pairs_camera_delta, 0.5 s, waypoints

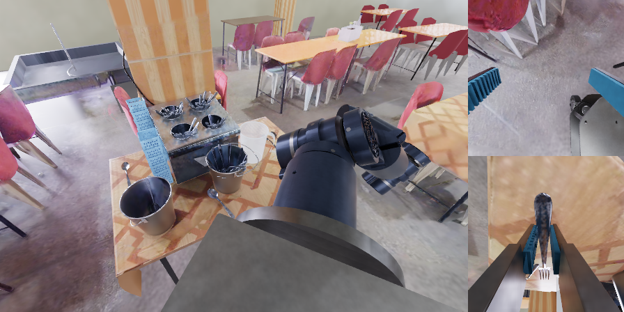R 403 27 1003, -29 53 80, -61 54 -58, 13. L -407 778 234, -48 48 73, 41 -61 67, 92. Base. Head -66 42. Camera 765, -1 -74 -67

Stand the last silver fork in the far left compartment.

R: position x=-81 y=-109 z=+75 rotation rx=+27.8 ry=-6.3 rz=-14.5 grip=-7 | L: position x=+0 y=+0 z=+0 rotation rx=+0.0 ry=+0.1 rz=+0.0 grip=-1 | base forward=+0 left=+0 turn_left=-0.1 | head pan=+0.1 tilt=+0.0
